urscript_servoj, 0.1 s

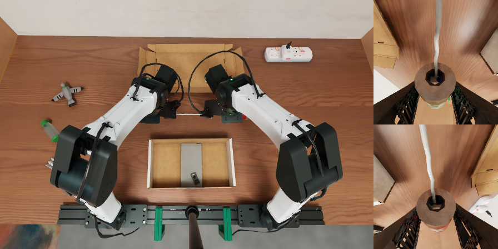R joints 26 110 80 -59 19 -64, 351 -148 91, 17 -29 -94, 98 1 17, 53. L joints -24 107 77 -57 -20 65, 349 169 92, 18 32 -93, -98 -1 -19, 52. Camera 65 30 790, 32 -1 -95, 0 -100 1
servoj([0.4499, 1.9249, 1.4047, -1.0241, 0.3384, -1.1159]) # right
rq_move(112) # right
servoj([-0.4216, 1.8699, 1.3450, -0.9991, -0.3553, 1.1292]) # left
rq_move(114) # left

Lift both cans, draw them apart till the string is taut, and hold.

servoj([0.4455, 1.9053, 1.3996, -1.0178, 0.3571, -1.1212]) # right
rq_move(147) # right
servoj([-0.4191, 1.8686, 1.3480, -1.0012, -0.3566, 1.1259]) # left
rq_move(147) # left
